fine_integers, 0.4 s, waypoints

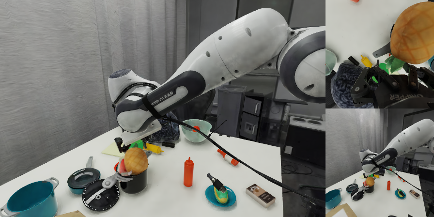R 803 -28 89, 11 -27 -96, 46 87 -19, 72. Camera 368 447 487, 51 -80 -32, -84 -54 -1
80328,-2837,8905,6751,28749,-3588,7218

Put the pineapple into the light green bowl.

81005,-2824,8662,6888,28472,-3418,1935
